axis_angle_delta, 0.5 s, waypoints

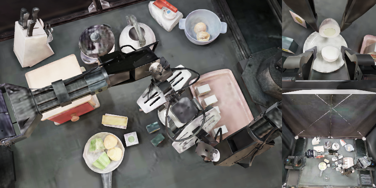R -4 -137 25, 64 15 -75, 37 -92 13, 49. L 28 -120 61, -28 -22 -93, 36 -93 11, 35. Camera -94 -8 709, 25 -6 -97, -30 -95 -2

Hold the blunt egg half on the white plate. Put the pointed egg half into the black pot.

right position: -0.5 0.2 3.0; rotation: 0.34 0.41 -0.85 5.0; gripper: 5.0
left position: 0.9 1.3 3.0; rotation: -0.12 -0.78 0.62 0.3; gripper: 2.4
